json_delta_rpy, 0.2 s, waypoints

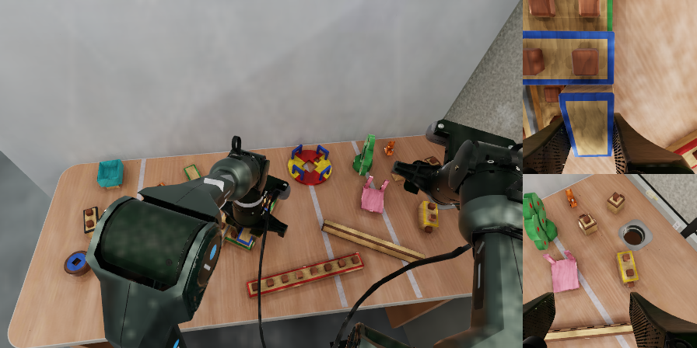R 242 -309 200, 44 -29 -85, -55 -84 0, 60. L 267 32 43, -4 3 -100, -52 -85 0, 31. Camera -31 33 657, 59 -6 -80, -10 -100 0

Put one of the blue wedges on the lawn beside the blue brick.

{"right": {"position": {"x": 0.0, "y": -0.2, "z": -0.2}, "rotation": {"roll": -0.1, "pitch": 0.0, "yaw": 0.0}}, "left": {"position": {"x": 1.0, "y": -0.9, "z": -1.8}, "rotation": {"roll": 0.2, "pitch": -0.2, "yaw": 0.1}, "grip": 0.00}}
